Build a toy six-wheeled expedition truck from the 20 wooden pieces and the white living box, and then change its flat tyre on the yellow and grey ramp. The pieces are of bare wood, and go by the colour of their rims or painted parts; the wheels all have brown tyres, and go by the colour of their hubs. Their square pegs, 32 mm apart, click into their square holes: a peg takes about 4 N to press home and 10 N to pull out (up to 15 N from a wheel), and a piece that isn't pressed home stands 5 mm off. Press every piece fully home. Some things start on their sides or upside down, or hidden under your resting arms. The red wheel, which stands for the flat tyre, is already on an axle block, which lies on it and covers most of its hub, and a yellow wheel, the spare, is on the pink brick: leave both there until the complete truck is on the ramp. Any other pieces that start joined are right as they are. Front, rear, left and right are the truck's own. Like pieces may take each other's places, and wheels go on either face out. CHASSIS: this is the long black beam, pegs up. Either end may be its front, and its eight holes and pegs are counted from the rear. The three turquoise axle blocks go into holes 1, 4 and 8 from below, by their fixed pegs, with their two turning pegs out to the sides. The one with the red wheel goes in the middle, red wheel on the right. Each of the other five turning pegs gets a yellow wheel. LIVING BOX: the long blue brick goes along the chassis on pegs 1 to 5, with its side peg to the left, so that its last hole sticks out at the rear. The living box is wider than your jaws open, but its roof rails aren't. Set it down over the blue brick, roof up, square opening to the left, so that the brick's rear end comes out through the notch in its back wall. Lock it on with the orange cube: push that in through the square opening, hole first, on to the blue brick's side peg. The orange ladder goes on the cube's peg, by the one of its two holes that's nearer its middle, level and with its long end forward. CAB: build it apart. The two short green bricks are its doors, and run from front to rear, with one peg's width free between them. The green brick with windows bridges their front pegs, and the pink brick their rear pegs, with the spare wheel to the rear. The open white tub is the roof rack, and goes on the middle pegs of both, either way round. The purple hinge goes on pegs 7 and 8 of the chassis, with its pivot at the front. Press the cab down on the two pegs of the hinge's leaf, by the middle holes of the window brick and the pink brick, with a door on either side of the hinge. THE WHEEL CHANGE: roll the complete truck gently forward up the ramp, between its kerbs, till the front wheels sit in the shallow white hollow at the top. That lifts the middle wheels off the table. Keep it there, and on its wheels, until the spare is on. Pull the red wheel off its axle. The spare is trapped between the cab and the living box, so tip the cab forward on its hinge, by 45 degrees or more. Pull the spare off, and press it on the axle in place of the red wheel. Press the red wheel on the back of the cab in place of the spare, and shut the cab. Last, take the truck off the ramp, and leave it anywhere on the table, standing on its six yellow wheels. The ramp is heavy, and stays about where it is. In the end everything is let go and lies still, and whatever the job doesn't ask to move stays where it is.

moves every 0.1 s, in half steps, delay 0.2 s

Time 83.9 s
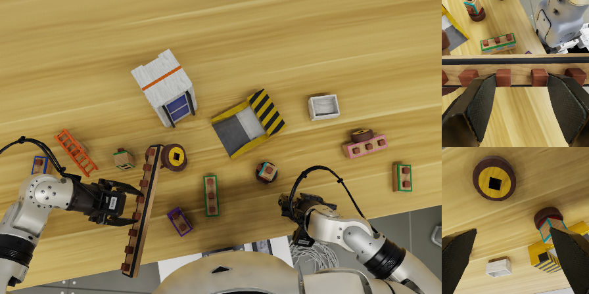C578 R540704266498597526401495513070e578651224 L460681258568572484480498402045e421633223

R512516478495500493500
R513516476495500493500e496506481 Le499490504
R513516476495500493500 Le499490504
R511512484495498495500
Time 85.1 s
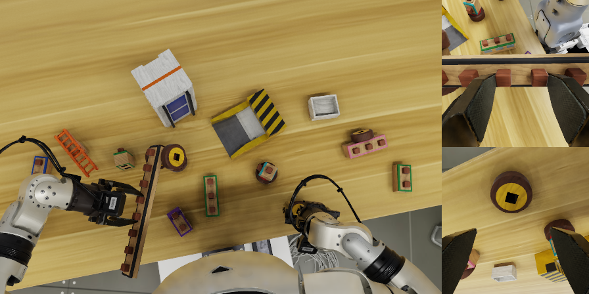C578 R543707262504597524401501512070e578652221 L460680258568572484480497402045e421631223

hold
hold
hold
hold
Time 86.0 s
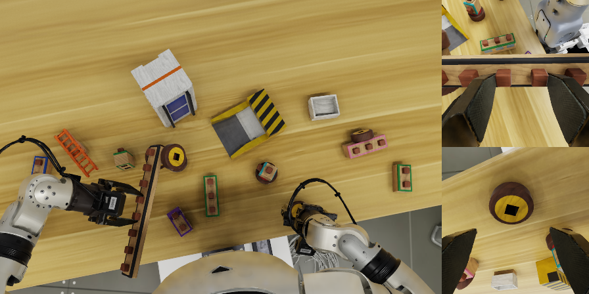C578 R543712260503597523401501512070e576654220 L460680258568572484480498402045e421631223

R500530500
R500520502
R500516500
R500514502
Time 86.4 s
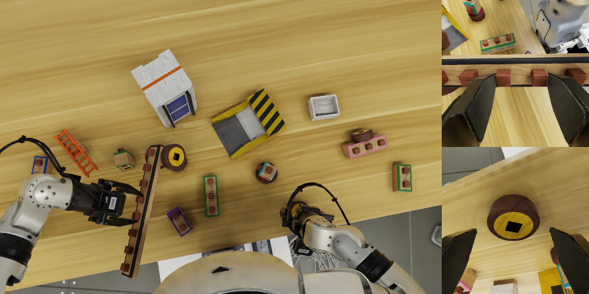C578 R544718260504597522401501512070e575656219 L460680258568572484480498402045e421631223

R500516502
R501516504
R502516502
R500512502
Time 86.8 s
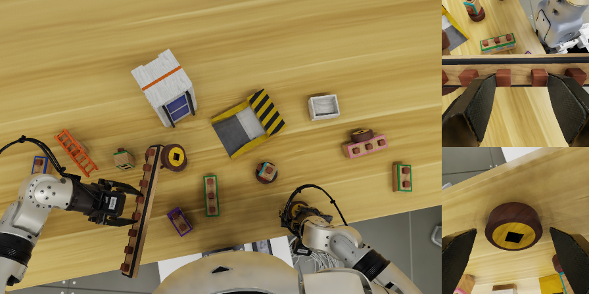C578 R544721260504597522401501511070e574657219 L460680258568572484480498402045e421631223

R500506502
R499502504
R499500504
R499500504
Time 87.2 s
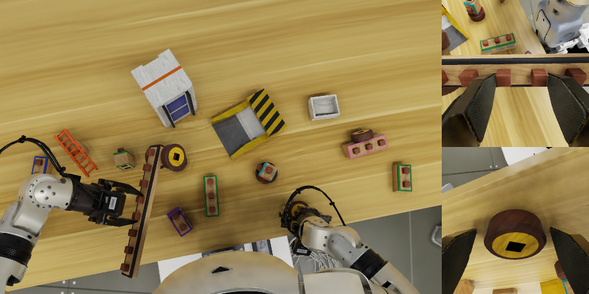C578 R544723259504597522401502512070e573658219 L460680258568572484480498402045e421631223

hold
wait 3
R500500500498500500460
R500500500498500500460
R496500499498498500460
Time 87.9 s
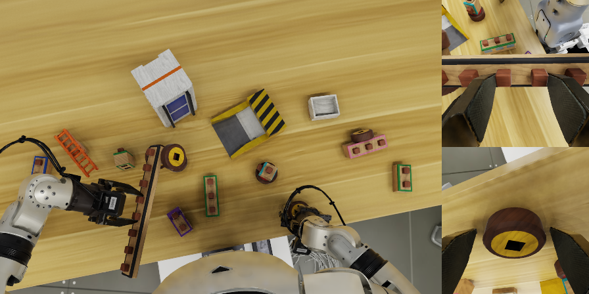C578 R544723260505597523401502512057e573658219 L460680258568572484480498402045e421631223

R498500498498498500460
R498500498500500500460
R498500498500500502460
hold
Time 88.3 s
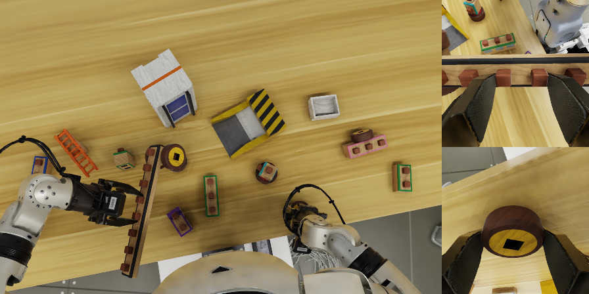C578 R544723260505597523401502511051e573658220 L460680258568572484480498402045e421631223

hold
hold
hold
R500480500 L514490523
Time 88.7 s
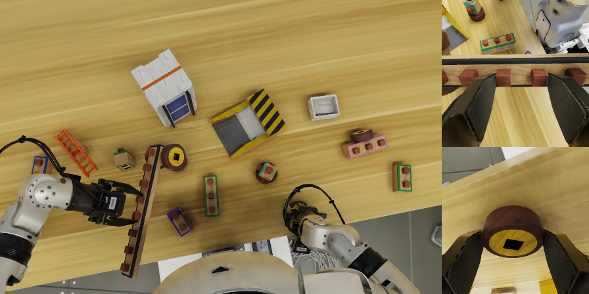C578 R544723260504597523401501511051e574657220 L460680258568572484480498402045e421632225

R500462500 L529480548
R501450504 L536476558
R496446520 L545494549
R494442533 L557512542
R492440539502504500490 L564522539
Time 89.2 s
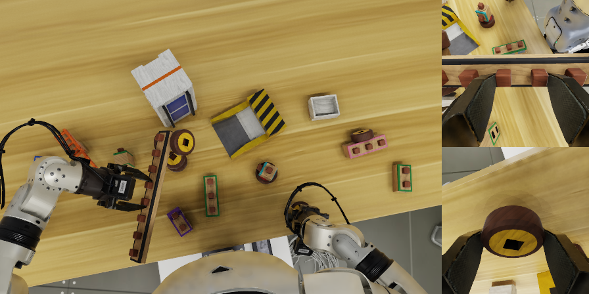C578 R543717260504597522401501511051e575656220 L465677266568571484479499402045e423633230

R485446546 L563530532
R478454553 L562536528499498506490
R478462553 L559536523
R486480530 L537526517
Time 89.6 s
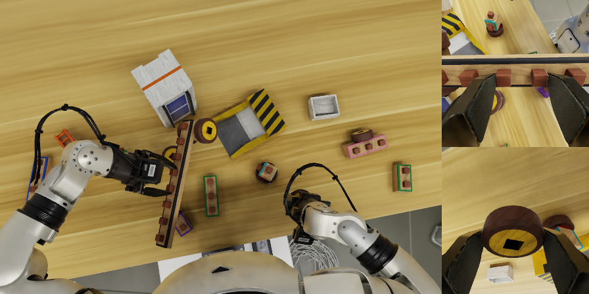C578 R540706269504597524401501511051e576655228 L479682272569570483479497402045e427638239

R491486525498504500490 L530522514
R495488527e501488539 L530520514
R494486533e502484543 L532518512
R497490526 L524516511
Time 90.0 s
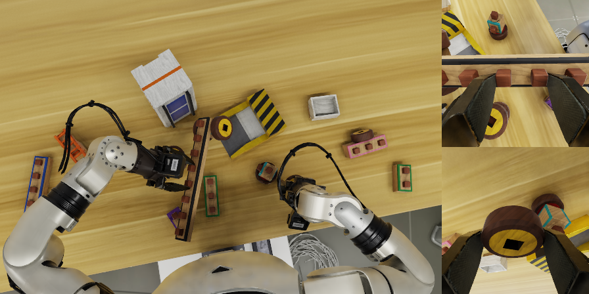C578 R538702275504597524401501511051e575656235 L486686274568571483480496402045e431642244

R494494521498506500490 L521512508
R500492520 L517510507
R498492520e503480527 L515508507
R498492520e505476527 L515508507
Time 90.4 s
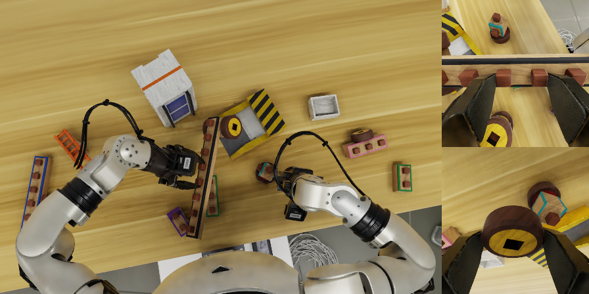C578 R536701278504597522401501512051e575654241 L490689276568571483480495402045e433644246

R498492520 L517508505
R497494516 L517506507
R501494516 L511504504
R502494513 L506500503
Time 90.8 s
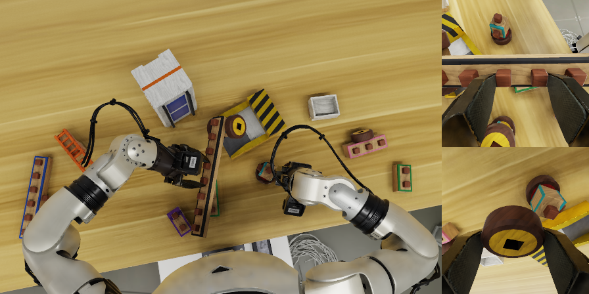C578 R536700280505597522401502513051e575652244 L492690276568571483480496402045e435645247

R502494513 L504498503
R502494513e503490507
R502494513e503490507 L504498503
R502494511 L504498503
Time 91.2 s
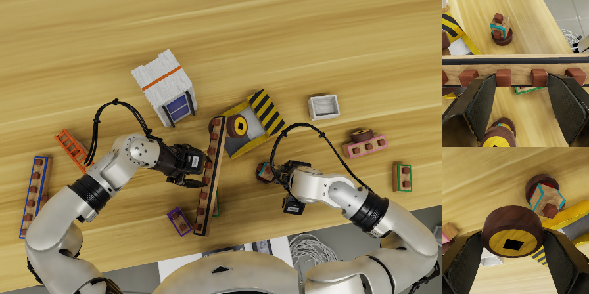C578 R536700281505598521401502513051e575652245 L492691276568572483481495402045e435645248

R500496508
R501496506
R501498506
R501498504
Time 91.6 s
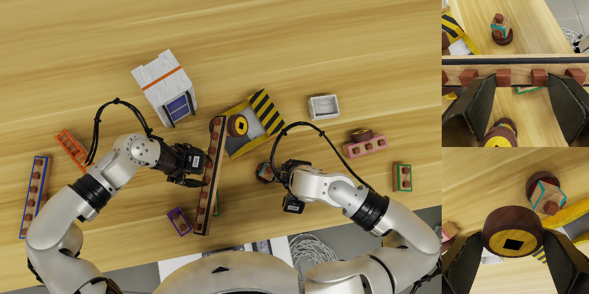C578 R536700281505597522401502513051e575651245 L493691277567572484480496402045e435645248

hold
hold
hold
R481504502
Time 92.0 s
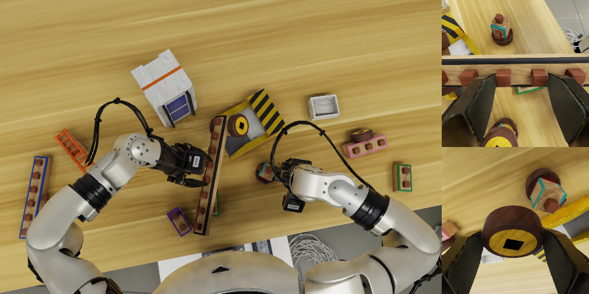C578 R536699282505597522401502514051e574652246 L493691277567572484480496402045e435645248

R462508505
R471508501
R480510500e488502522
R478510500e487498524
R471512501
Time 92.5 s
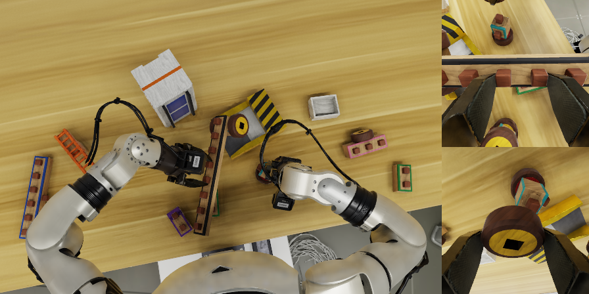C578 R531700283504597523401501514051e571655248 L493691277567572484480496402045e435645248

R481512494
R488512498500498498490
R490512498e495494513
R488514500e495492517
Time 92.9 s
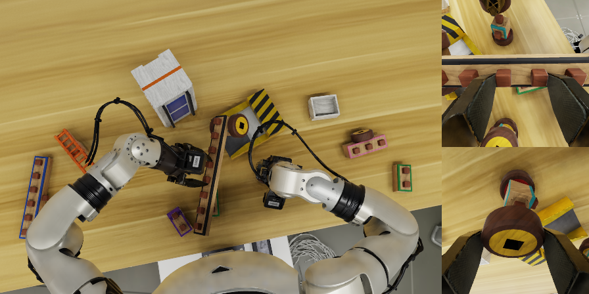C578 R527701283504597523401501514051e569655252 L493691277567572484480496402045e435645248

R490512498
R495518495
R496518497
R498516498
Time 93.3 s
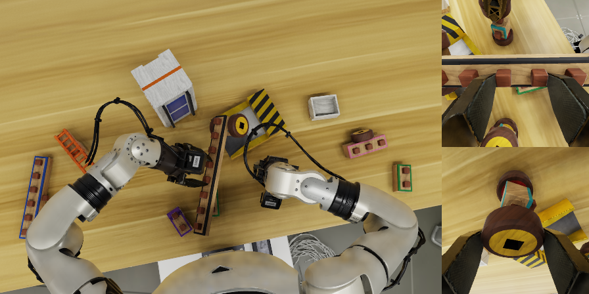C578 R525703284505597523401502514051e568654254 L493691277567572484480497402045e435645248

R497512495e498494508
R497506495e500492508
R499504496
R497504493
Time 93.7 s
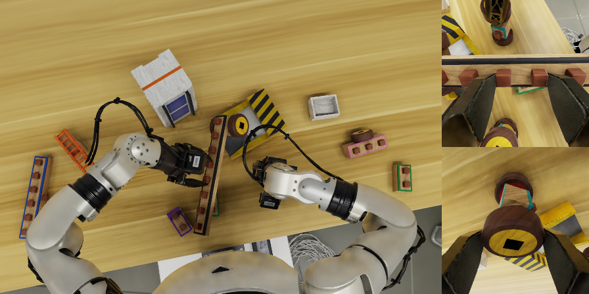C578 R525705284506597524401502514051e568654254 L493691277567572484480497402045e435645248

R497502495
R497502495
R496500497
hold
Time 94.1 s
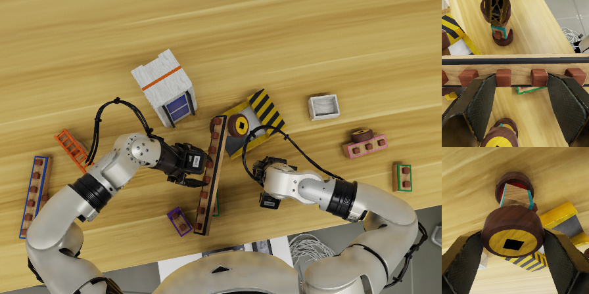C578 R525705284506597524401503513051e568654255 L493690277567572484480497402045e435645248

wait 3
R500500500
R500502498498502500490
R500506500
R500508500
R504508501
R504508501e503490507
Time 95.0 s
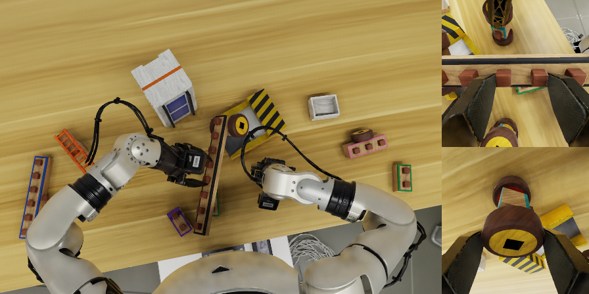C578 R525706283505597523401502513051e568654255 L493690277567572484480497402045e435645248

R504510501e503488507
R504514499
R505514497
R505512497
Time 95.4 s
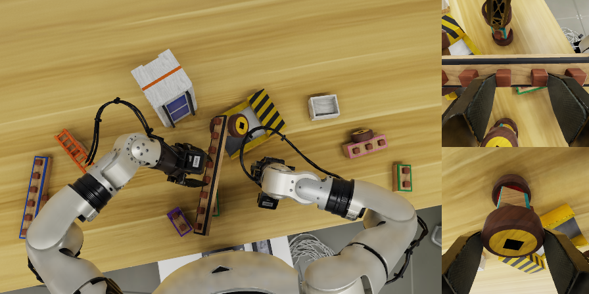C578 R524706284505597524401502513051e567653256 L493690277567572484480497402045e435645248

R505512497
R505512497
R505512495
R505512495
R505512495
R505512495
R505512495
R505512495
R505512495
R505512495
R505512495
R505500495
R505488497
R505492497
R502494498
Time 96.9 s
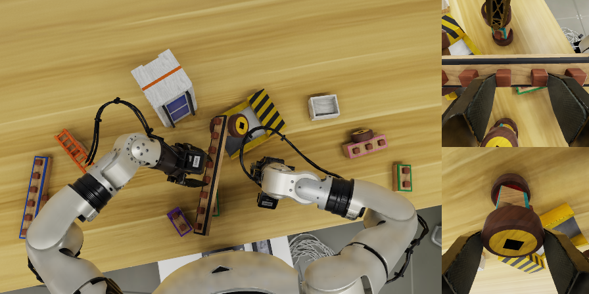C578 R525706284505597523401502513051e567652256 L493690277567572484480497402045e435645248

R503498505
R501498504
R503498505
R503498505
R503498505
R504500503
hold
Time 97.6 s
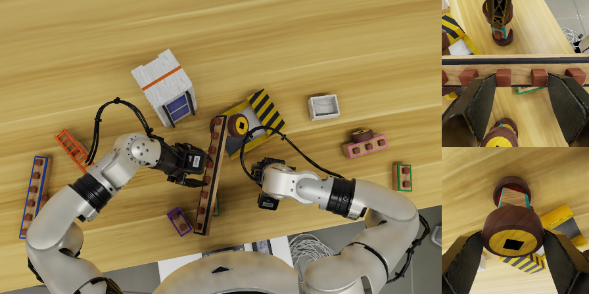C578 R525705283505597523401502513051e568652256 L493690277567572484480497402045e435645248

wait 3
R502500500502500500490
R504498501504502501490
R502498502
R497500504
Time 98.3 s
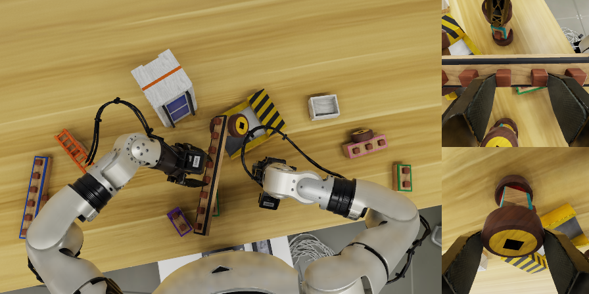C578 R526705283506597523401503514051e568652256 L493690277567572484480497402045e435645248

hold
Re499494506
Re499494506
R499502496
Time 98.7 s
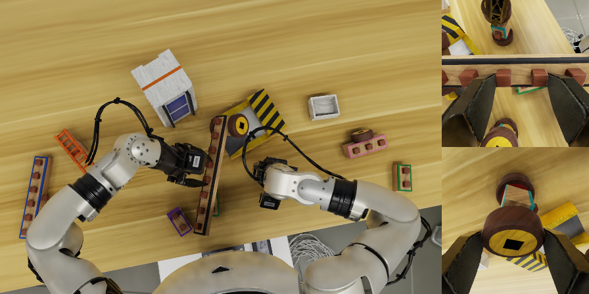C578 R526705284506597524401502515051e568652256 L493690277567572484480497402045e435645248

R499502496
hold
hold
hold
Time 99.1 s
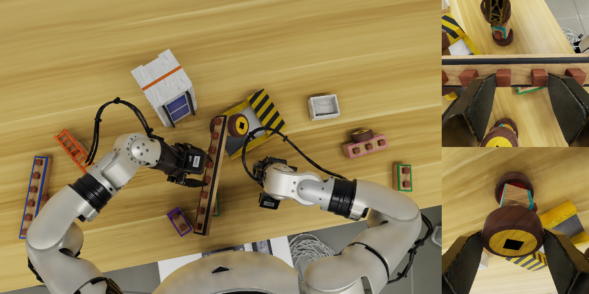C578 R525705284506597524401502515051e568651256 L493690277567572484480497402045e435645248

hold
hold
hold
R498496500498498500490
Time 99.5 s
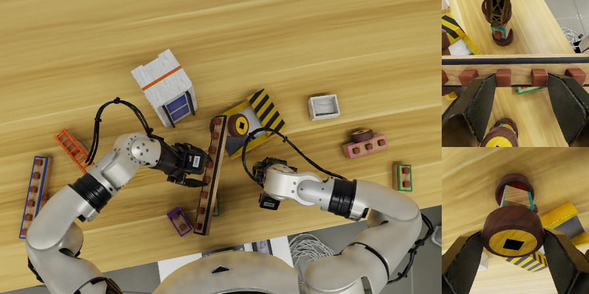C578 R526705284506597524401502515051e568651256 L493690277567572484480497402045e435645248

R496494499
R498498498
R500504498
hold
hold
